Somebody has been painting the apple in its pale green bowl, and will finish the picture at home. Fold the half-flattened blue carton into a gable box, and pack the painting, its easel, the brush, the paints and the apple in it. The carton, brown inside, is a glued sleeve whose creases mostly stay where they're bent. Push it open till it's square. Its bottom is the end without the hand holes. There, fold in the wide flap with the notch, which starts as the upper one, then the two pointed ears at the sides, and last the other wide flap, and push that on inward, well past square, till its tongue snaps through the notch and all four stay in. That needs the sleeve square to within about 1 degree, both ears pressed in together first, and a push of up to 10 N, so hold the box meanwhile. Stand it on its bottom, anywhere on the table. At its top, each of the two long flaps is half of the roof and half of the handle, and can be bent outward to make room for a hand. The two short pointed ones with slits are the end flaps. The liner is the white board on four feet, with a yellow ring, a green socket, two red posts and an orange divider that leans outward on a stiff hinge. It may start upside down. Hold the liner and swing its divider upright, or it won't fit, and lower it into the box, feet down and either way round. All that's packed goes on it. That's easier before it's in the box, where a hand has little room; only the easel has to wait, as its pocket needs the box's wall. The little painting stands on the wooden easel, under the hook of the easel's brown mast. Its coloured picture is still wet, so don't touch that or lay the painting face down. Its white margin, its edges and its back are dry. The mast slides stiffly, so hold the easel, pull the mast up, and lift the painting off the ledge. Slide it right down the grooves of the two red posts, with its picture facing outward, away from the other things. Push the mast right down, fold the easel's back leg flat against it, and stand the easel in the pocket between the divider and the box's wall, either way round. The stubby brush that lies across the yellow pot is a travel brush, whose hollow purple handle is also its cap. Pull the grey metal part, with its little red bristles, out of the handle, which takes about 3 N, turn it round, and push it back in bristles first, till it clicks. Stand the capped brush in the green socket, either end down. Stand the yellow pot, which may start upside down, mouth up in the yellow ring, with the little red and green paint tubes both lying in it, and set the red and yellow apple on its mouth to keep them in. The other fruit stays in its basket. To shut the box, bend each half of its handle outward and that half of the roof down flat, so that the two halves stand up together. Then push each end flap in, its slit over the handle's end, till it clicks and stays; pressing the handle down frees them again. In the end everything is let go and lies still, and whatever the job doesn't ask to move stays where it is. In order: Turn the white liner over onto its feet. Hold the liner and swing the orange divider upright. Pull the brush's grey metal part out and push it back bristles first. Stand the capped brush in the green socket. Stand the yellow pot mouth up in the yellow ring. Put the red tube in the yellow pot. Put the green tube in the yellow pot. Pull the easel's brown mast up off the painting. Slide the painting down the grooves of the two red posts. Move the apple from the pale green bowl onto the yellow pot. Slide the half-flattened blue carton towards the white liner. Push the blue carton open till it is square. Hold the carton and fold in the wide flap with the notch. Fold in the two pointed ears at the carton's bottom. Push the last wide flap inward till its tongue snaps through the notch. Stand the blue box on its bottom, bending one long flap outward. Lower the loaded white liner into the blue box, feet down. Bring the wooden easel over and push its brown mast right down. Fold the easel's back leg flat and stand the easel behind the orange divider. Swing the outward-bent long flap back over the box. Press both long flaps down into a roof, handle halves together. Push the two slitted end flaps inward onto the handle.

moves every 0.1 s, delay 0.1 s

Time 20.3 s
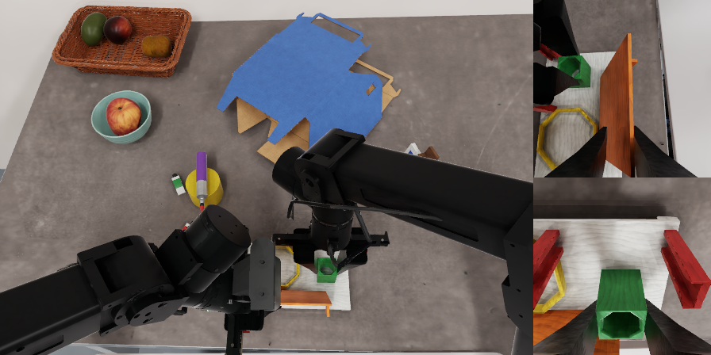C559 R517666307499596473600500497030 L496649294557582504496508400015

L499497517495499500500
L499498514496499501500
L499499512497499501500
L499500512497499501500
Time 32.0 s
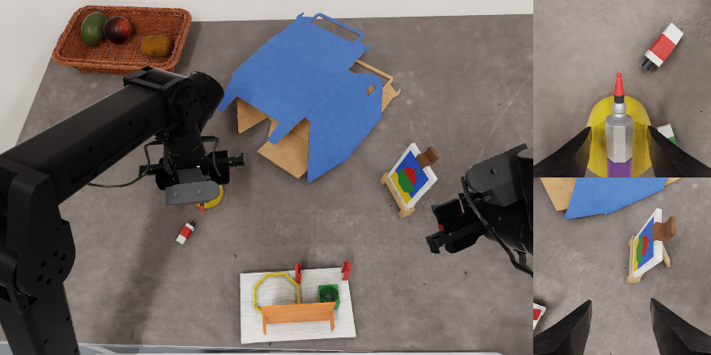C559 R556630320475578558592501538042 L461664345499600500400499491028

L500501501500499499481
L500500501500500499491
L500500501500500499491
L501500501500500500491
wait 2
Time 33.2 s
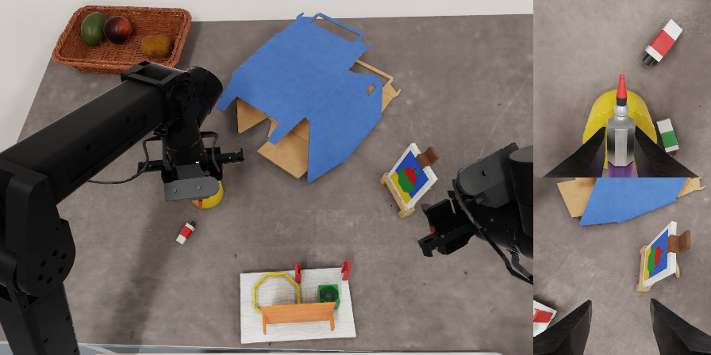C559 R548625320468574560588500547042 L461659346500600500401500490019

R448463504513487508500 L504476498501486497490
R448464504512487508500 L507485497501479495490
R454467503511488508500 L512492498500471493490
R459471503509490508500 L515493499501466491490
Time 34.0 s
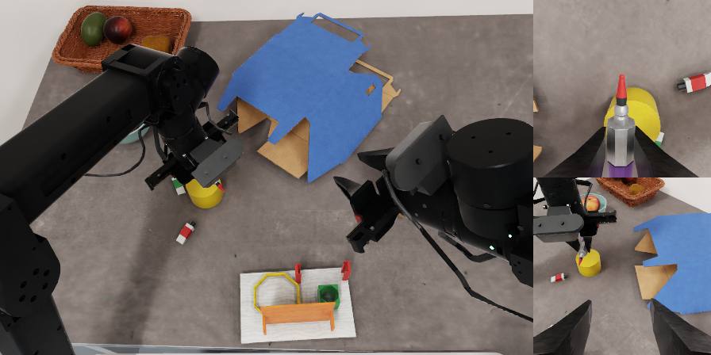C559 R518605321441552561572500570042 L468650346513599507434514426018

L520490501497456485490
L520489501495457484490
L521489501494457483490
L520489501493457483490
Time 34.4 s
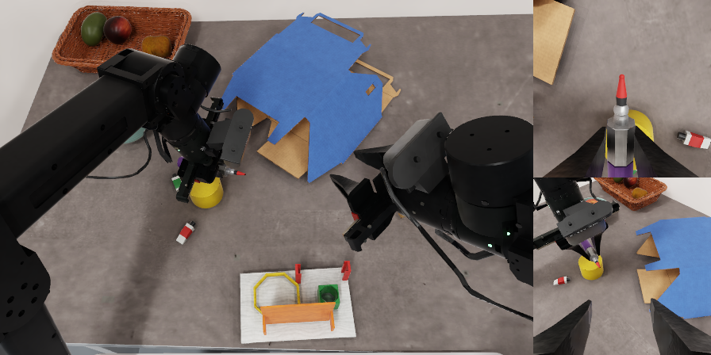C559 R518605321441552561572500570042 L474648346523597512485516402018

L521487500492458482490
L521486500491459481490
L521485500489459481490
L521485501488460480490
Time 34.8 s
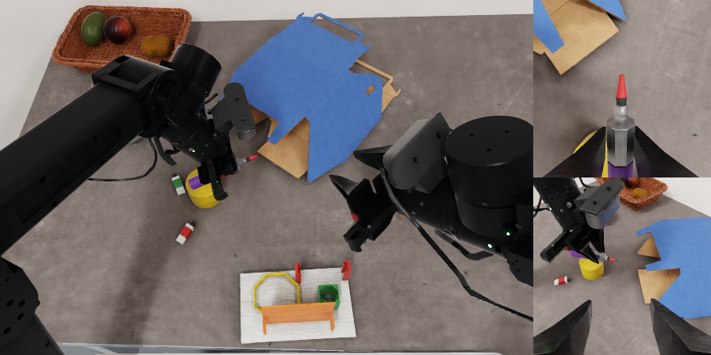C559 R518605321440552561572500570042 L480644345534593516538502408018

L521485500487461480490
L521484500486461479490
L520482500485462479490
L520481500484463479490
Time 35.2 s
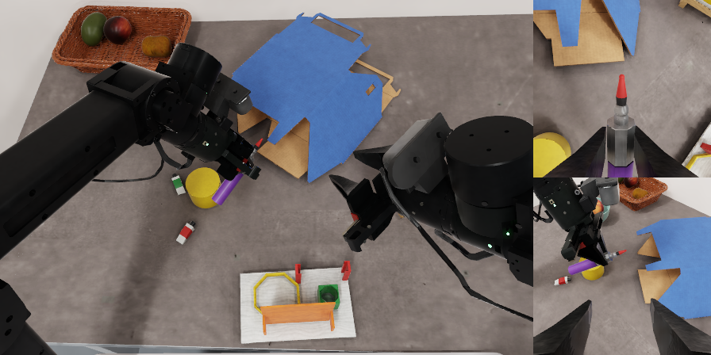C559 R518605321440552561572500570042 L485640344545587519575475439018

L520481500482464479490
L520481499481465478490
L518480498480466478490
L518479498479466478490
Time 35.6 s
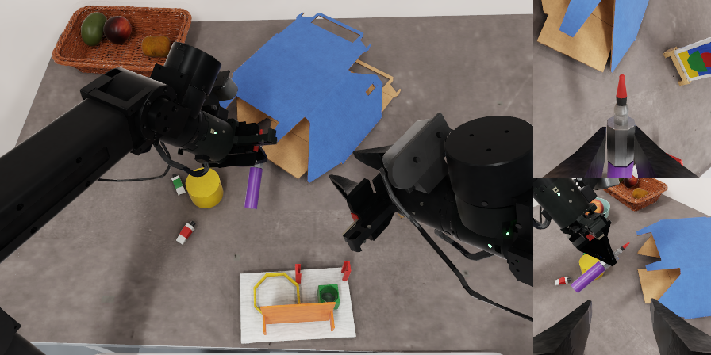C559 R518605321440552561572500570042 L491635342555581520583446486018

L518478498477467478490
L517478497476468478490
L516478497475470478490
L516477496475471478490
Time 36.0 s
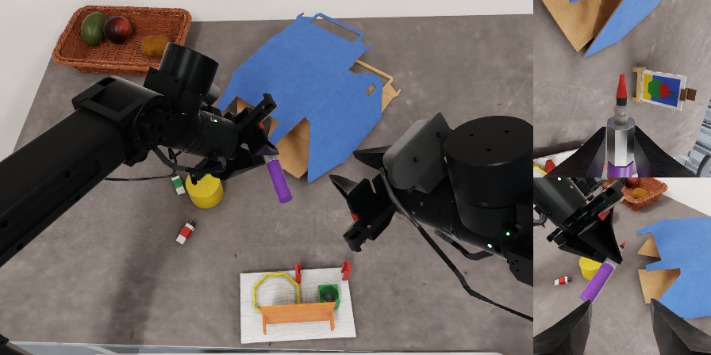C559 R518605321440552561572500570042 L496629340566573521563432537018

L515479497476475480490
L513480497479478482490
L510484498484483486490
L508486499488488489490
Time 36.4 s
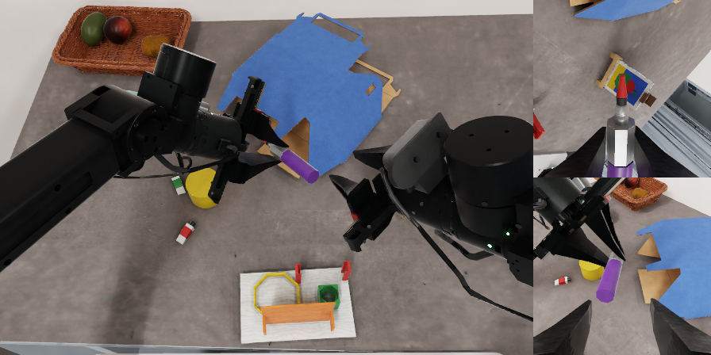C559 R518605321440552561572500570042 L500624338573565522534438571018

L506490501495493493490
L504493501499497496490
L503494502502499498490
L502494503503500498490
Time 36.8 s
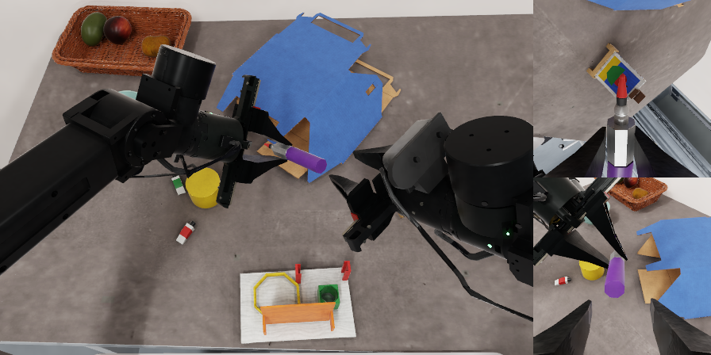C559 R518605321440552561572500570042 L501623337574563521527443577018

L502494502503500498490
L502494502503500498490
L502495502
L501497501
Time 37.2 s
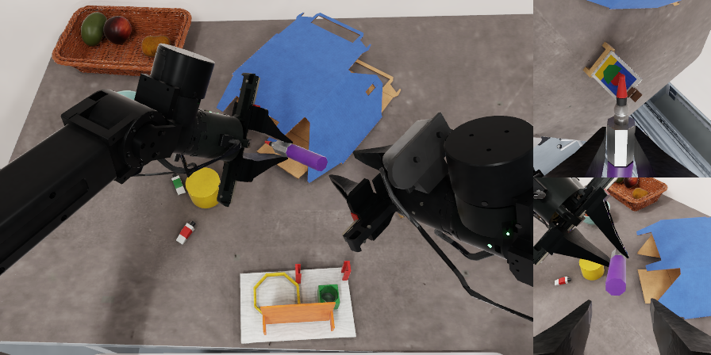C559 R518605321440552561572500570042 L501621338575562523526441576018

hold
hold
R494505505500501500500
R487510510501502501500
R486512512
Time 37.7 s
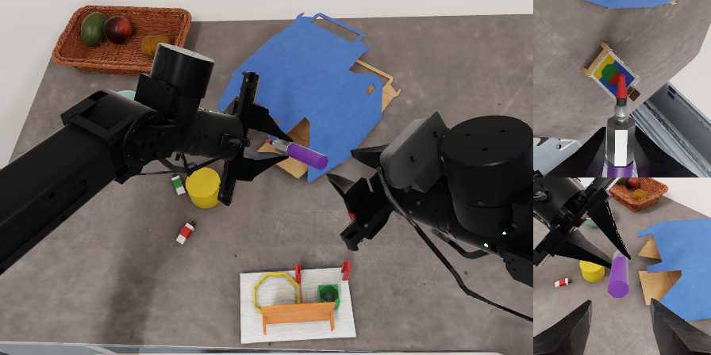C559 R516607323440551562572500569042 L502621338575562523526440576018

R489510511500502500500
R491507509
R495505506
R496503505
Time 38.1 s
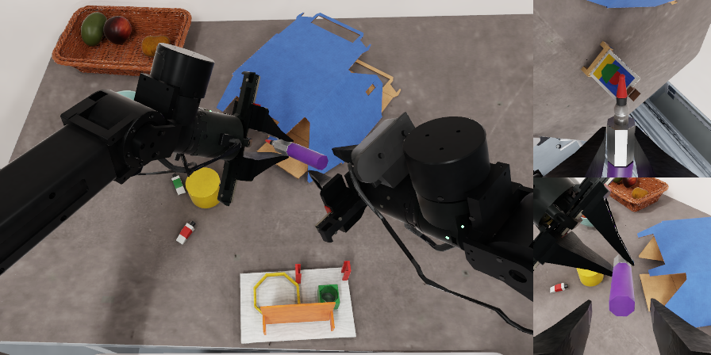C559 R512610326441552562573500569042 L502621338575562523526440576018

R496504505
R496506506
R496505506
R496505506
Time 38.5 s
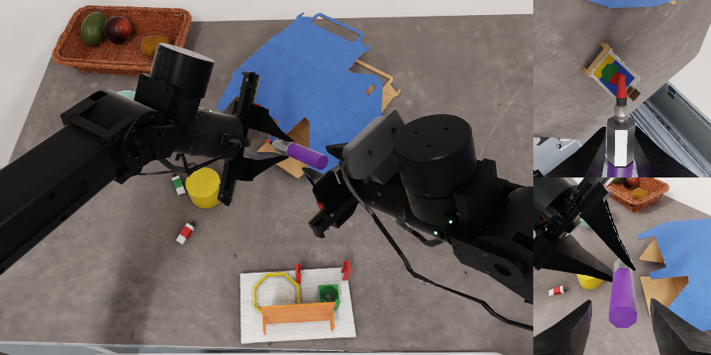C559 R510611328441551562573500569042 L502621338575562523526440576018

R496505505
R498504504500501500467
R500502502500501500467
R501502501500501500479
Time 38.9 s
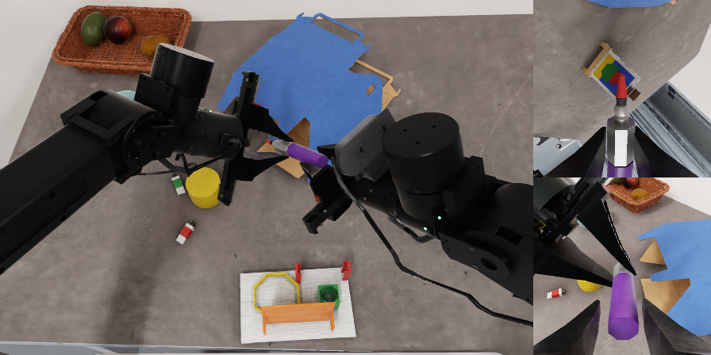C559 R509612329441551563573500568019 L502621338575561523526440576018

R501502500500501500491
R501502500500500500491
R501502500500500500491
R500502500
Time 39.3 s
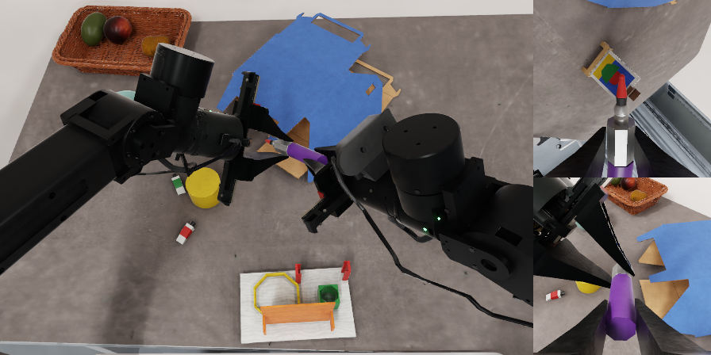C559 R509612329441550563573500568019 L502621338575561523526440576018

R501502500
R500502500
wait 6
L497504504
L493507508
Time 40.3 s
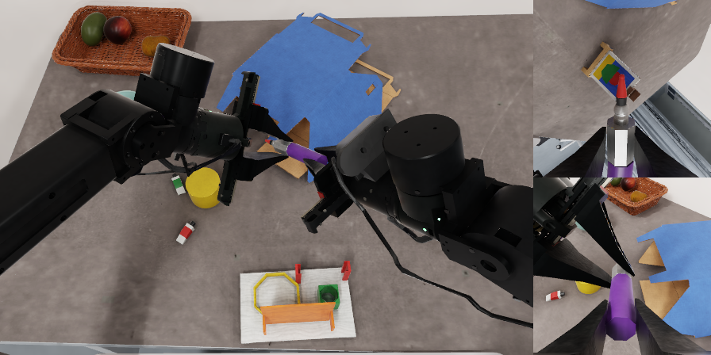C559 R509612329441550563573500568019 L501621338575562523526440576018

L491509511
L487511514
L485513517502497503490
L487512515502498503490
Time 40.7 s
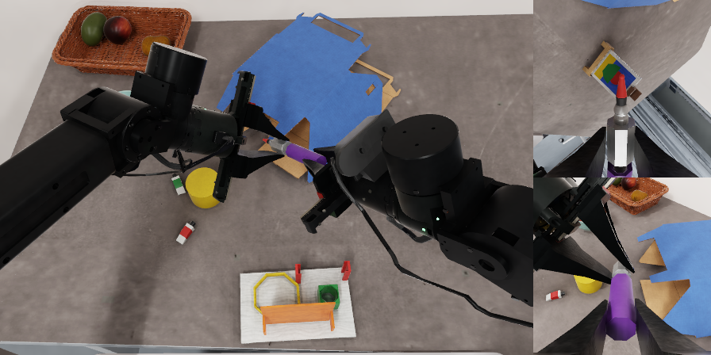C559 R509613329442552563573500568019 L498623342576561523525440576018

R500497500 L492510509
R500496501 L494509506
R499496501 L494508505
R499497501 L495507505
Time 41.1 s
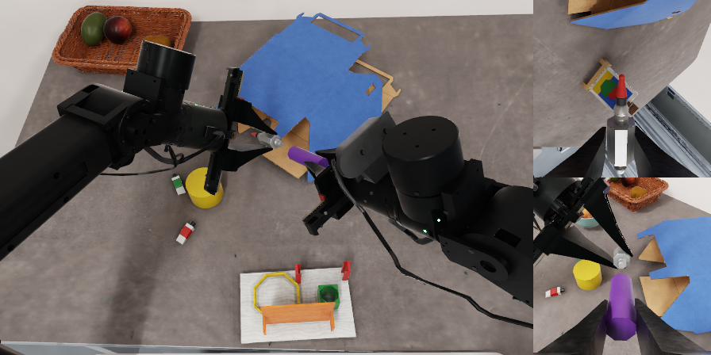C559 R509613329442551563573500568019 L495626345576561523526439575018

R499498501 L495507506
L495507505
L497504503
L499503501
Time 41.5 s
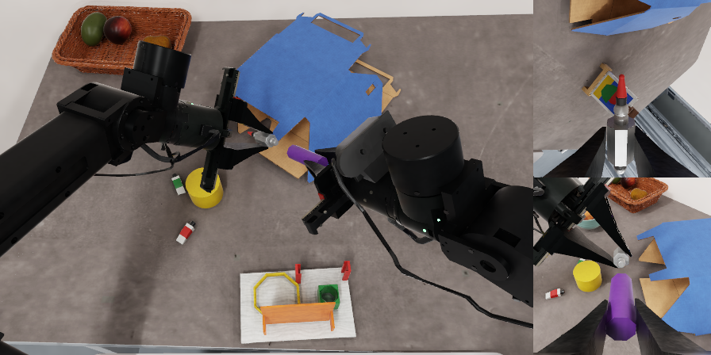C559 R509613329442551563573500568019 L494627346576561523526439575018

L500503500
L499503501
L499503500
L499503500
L499503500
L500503500
L500502500
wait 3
L499501500516513506490
L499501500534527511490
L500500500544535514490
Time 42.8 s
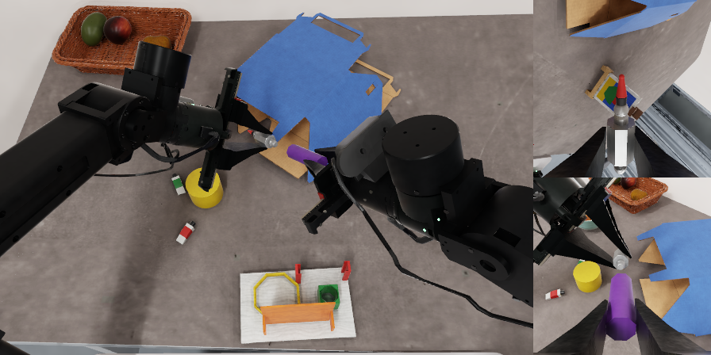C559 R509612329441551563573500568019 L494628346575562523540430559018

L500499501548537515490
L500499501548538515490
L500499501549539516490
L501498500549539515490
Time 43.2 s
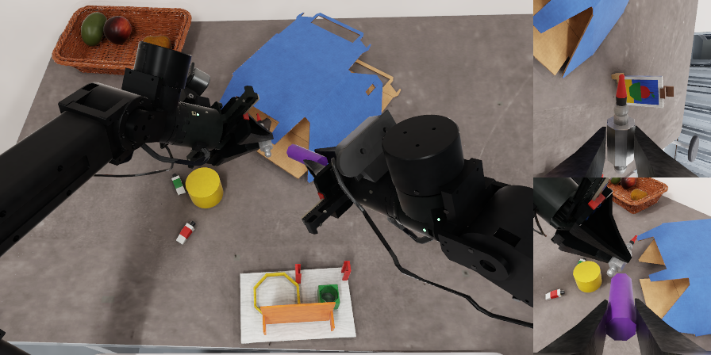C559 R509612329441551563573500568019 L493628346575562523566425489018

L501497500549539515490
L501497500549539515490
L501497500549539515490
L502496500549540515490
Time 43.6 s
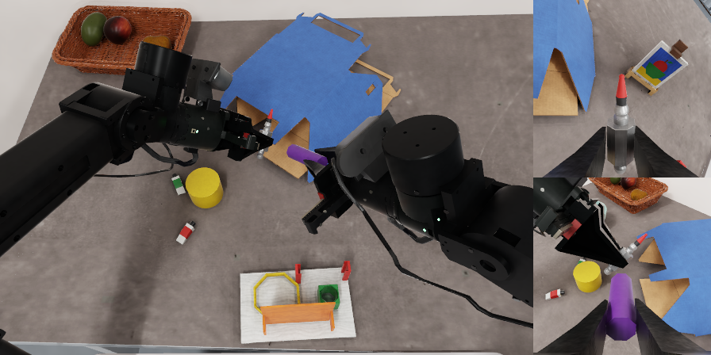C559 R509612329441551563573500568019 L493629347574563524554464424018

L502496499549540515490
L502496499549539515490
L501497499548539514490
L501497499548539514490
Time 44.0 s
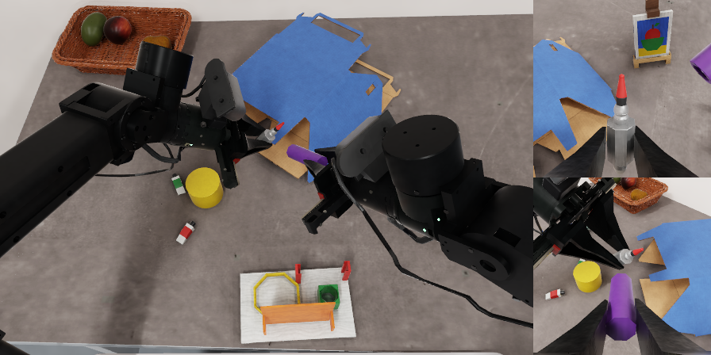C559 R509612329441551563573500568019 L493628347574563525511525404018

L502497499548540515490
L504496497531526509490
L505495494514513503490
L506494493504504499490
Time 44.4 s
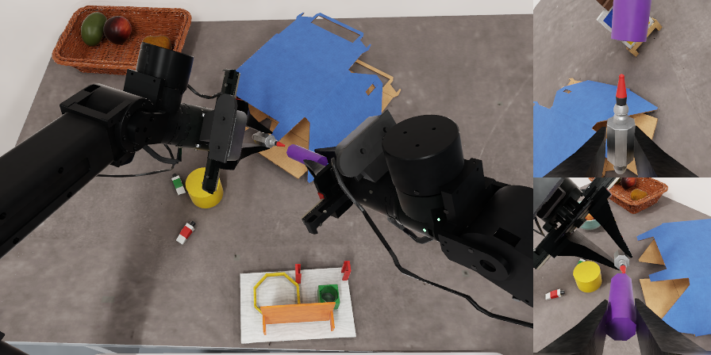C559 R509612329441551563573500568019 L494628347574562525474561425018

L507494493
L506495494500502499490
L504496496
L502497497
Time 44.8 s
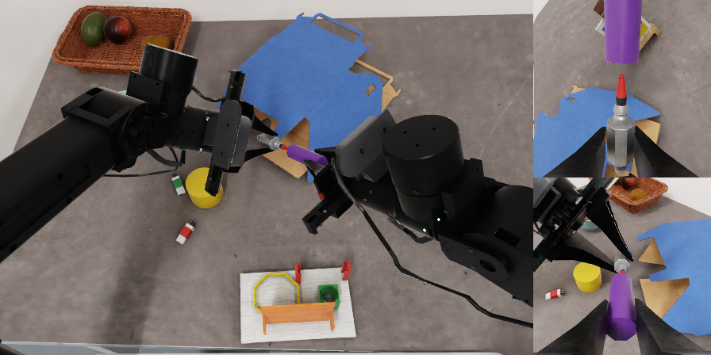C559 R509612329441551563573500568019 L495627345575562524473562426018

L502497497
L501498497
L501498497
L501498497
L501498498
L502498498
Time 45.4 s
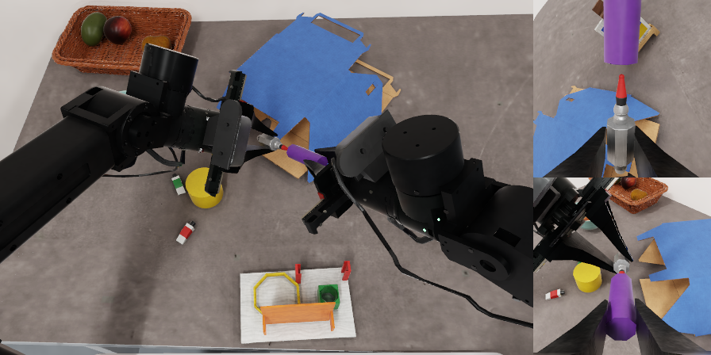C559 R509612329441551563573500568019 L495627345575562524473562426018

L502498499
L501498499
hold
hold
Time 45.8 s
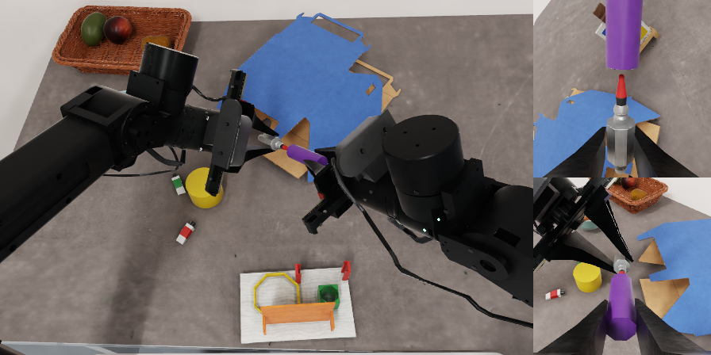C559 R509612329441551563573500568019 L496626345576561523473562426018

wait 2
L504497496
L507494491
L509492489
L507494492
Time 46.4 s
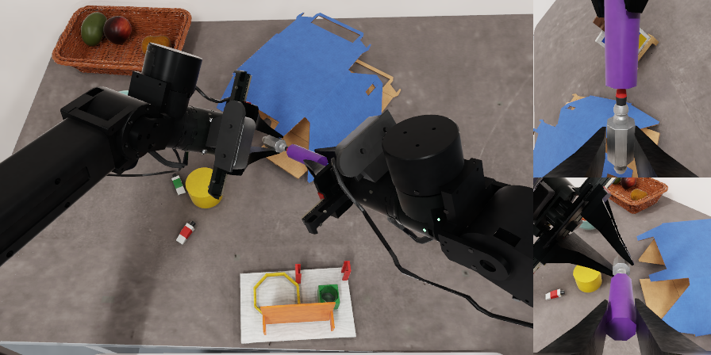C559 R509612329441551563573500568019 L498624341577560522472563427018

L504497495
L503498497
L503497497
L503498497
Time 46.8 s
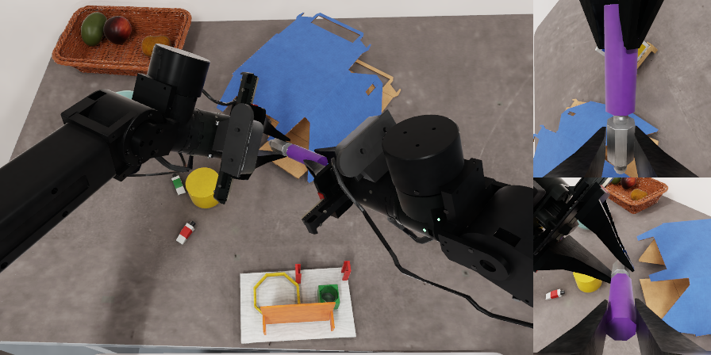C559 R509612329441551563573500568019 L500623339576561522472562427018

L503498497
L504497496
L505496495
L505496495
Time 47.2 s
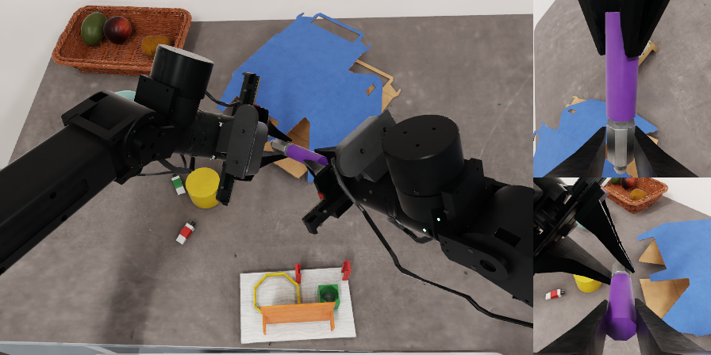C559 R509612329441551563574500568019 L500622339574562525473562426018

L505496495
L505497495
L505497495
L505497495
L505497495
L504497496
